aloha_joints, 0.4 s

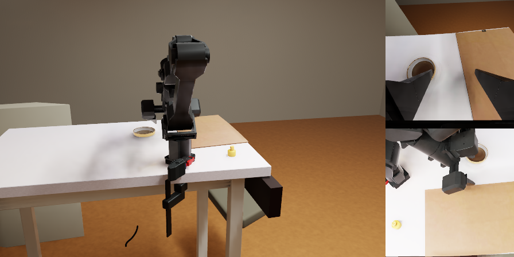R joints 45 49 16 -17 0 1, 170 167 49, 45 45 -77, 70 -72 -1, 86. Camera -785 -574 447, 78 53 -33, 56 -83 0
[0.779, 0.863, 0.274, -0.291, 0.003, 0.009, 1.00]

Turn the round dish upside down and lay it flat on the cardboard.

[1.046, 0.803, 0.192, -0.136, 0.005, 0.014, 1.00]
